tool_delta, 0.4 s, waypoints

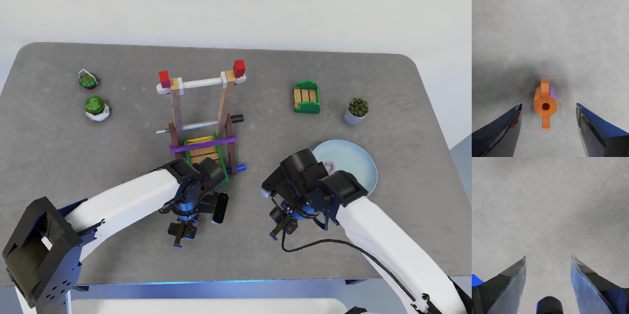R 170 709 250, -10 98 18, 69 -6 72, 37. L -57 797 252, -1 100 -1, -20 -1 -98, 47. Camera 842, 7 88 48, 100 -8 0

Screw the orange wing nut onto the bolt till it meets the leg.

R500500500500500500499 L500499525500500501501
